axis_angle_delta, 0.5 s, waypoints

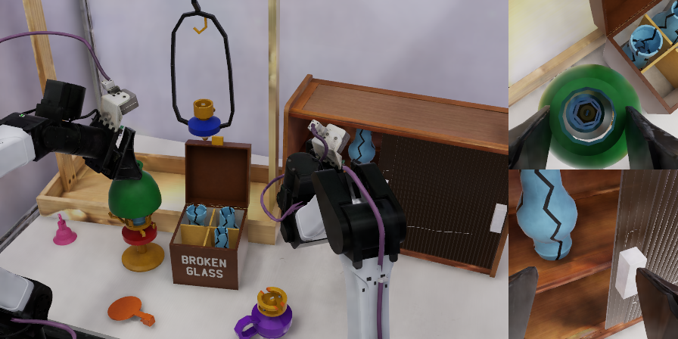R 460 -184 217, 88 -46 9, -47 -88 0, 75. L 301 235 245, 75 -40 -53, -47 -88 1, 52. Camera -545 -301 884, 79 26 -55, 31 -95 0

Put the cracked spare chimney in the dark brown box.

right position: 4.4 0.0 0.2; rotation: -0.54 -0.82 0.20 4.0; gripper: 7.4
left position: 0.2 0.2 -1.9; rotation: 0.69 -0.71 0.18 1.6; gripper: 3.8
